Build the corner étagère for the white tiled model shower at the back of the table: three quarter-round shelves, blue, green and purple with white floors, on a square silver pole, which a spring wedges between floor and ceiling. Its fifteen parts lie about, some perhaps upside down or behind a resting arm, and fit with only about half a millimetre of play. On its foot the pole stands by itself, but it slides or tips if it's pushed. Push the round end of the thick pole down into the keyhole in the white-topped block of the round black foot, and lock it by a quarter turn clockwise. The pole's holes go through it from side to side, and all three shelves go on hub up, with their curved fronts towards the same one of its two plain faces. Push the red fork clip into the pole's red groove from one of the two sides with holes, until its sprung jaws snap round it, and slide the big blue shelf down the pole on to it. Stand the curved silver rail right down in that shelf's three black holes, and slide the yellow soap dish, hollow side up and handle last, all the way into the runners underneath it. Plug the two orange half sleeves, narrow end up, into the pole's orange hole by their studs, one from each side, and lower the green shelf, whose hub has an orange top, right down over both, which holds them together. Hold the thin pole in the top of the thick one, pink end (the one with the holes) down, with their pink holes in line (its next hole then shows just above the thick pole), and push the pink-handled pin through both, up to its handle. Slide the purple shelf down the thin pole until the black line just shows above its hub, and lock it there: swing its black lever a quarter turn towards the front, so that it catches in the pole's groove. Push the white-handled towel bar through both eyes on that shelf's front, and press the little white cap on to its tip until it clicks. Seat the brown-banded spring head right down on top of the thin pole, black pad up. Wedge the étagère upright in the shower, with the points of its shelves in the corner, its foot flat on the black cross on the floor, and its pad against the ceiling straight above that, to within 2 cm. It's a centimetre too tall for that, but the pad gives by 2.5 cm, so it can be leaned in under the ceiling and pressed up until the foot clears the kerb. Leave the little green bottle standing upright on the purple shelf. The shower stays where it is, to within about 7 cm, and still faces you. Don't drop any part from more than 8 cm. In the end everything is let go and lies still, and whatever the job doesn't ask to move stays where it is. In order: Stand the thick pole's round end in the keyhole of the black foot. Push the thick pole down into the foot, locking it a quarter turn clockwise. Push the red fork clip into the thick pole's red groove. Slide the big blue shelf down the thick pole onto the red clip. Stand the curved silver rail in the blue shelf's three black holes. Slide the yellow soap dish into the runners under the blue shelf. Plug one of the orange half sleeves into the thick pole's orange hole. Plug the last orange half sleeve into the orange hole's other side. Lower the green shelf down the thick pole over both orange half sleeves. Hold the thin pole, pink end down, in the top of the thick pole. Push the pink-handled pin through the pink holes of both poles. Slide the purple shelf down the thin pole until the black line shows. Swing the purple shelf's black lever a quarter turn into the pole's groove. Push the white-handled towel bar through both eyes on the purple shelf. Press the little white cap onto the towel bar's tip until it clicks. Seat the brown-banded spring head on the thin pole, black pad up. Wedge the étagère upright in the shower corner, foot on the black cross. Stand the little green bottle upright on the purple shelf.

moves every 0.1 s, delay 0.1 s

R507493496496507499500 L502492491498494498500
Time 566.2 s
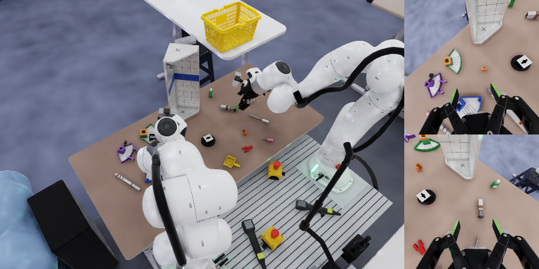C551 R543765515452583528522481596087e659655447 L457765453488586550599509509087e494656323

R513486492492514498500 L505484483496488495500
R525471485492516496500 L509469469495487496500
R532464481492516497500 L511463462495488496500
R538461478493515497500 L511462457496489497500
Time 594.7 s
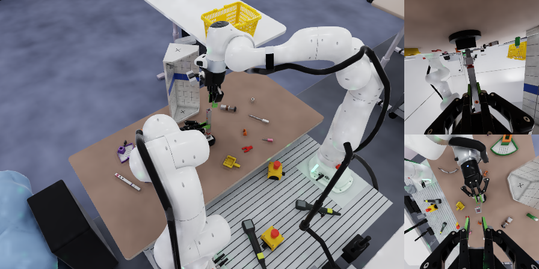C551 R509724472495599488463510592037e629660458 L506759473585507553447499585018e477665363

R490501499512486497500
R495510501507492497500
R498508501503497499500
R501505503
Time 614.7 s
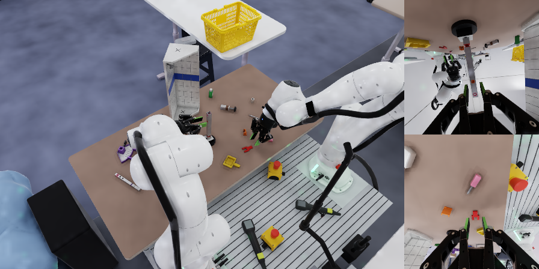C551 R562782463470594485544500410038e673659432 L501750470587518546453500588036e479661355

R497500498
R498498498
R499498498
R499499499
R499499499
R499499498
R499499498
R499499498
R499499498
R499499498
hold
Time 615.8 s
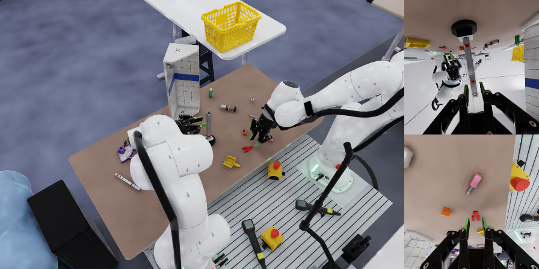C551 R562782462469594485544500410038e672658433 L501750470587518546453500588036e479661355

hold
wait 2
R498505499 L505501503
R496511499 L510502506500498500500
R495515499 L513503507
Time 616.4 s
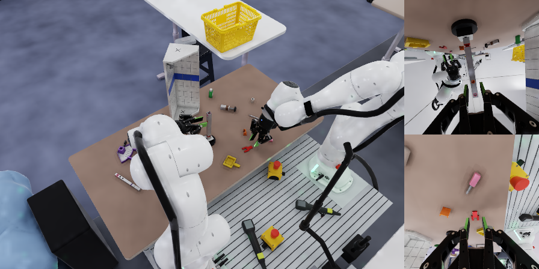C551 R561785462469594485544499410038e669658435 L504751471587518547452500588036e480661355

R495513499 L511503505500497500500
R496508499 L507501503
R498504500 L503501501
R498505500 L504501501
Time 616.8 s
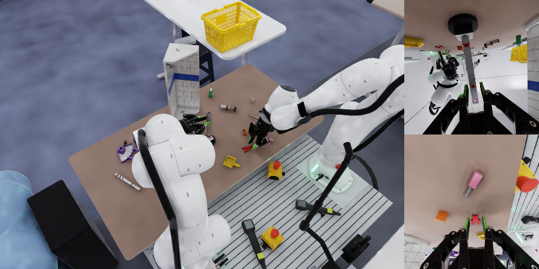C551 R560788461469594485544500410038e664656438 L506751473586517548451501587036e481661356

R498506499 L505501502500498501500
R497508499 L507501503
R497508500 L508501502
R497504500 L504500501
